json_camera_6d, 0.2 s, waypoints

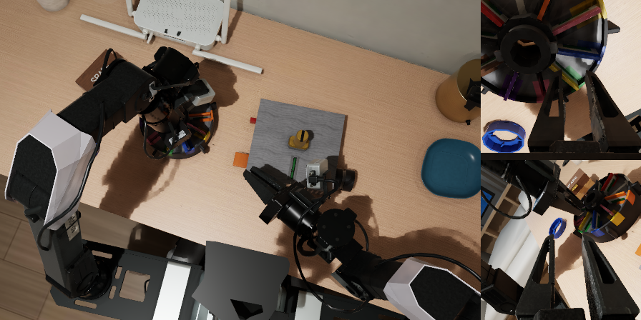R 23 26 760, -73 -64 25, 49 -23 84, 22. L -129 -60 863, 12 20 97, 56 80 -24, 20. Camera 929, 0 -22 -98
{"right": {"position": [0.023, 0.026, 0.760], "rotation": [0.479, -0.732, -0.485, 0.491, -0.234, 0.839], "gripper": 0.022}, "left": {"position": [-0.129, -0.060, 0.863], "rotation": [0.822, -0.569, 0.014, 0.556, 0.797, -0.235], "gripper": 0.020}}

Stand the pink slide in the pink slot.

{"right": {"position": [0.023, 0.026, 0.760], "rotation": [0.477, -0.734, -0.484, 0.491, -0.234, 0.839], "gripper": 0.022}, "left": {"position": [-0.123, -0.063, 0.862], "rotation": [0.896, -0.443, -0.039, 0.418, 0.869, -0.263], "gripper": 0.020}}
